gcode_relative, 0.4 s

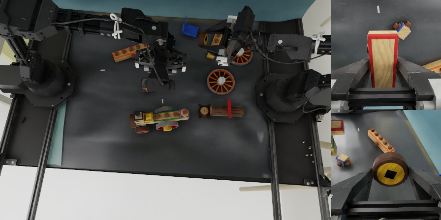R 115 -124 214, 25 90 -36, 96 -21 17, 51. L 4 16 178, 1 2 -100, 1 100 2, 31. Camera -307 -14 811, 27 1 -96, 7 -100 1

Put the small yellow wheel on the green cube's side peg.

T1 G91 G1 X-75.4 Y33.9 Z-42.3 A14.2 B-10.1 C13.6 S9.0
T2 G91 G1 X-0.3 Y-0.3 Z0.8 A0.2 B0.1 C-0.2 S0.0
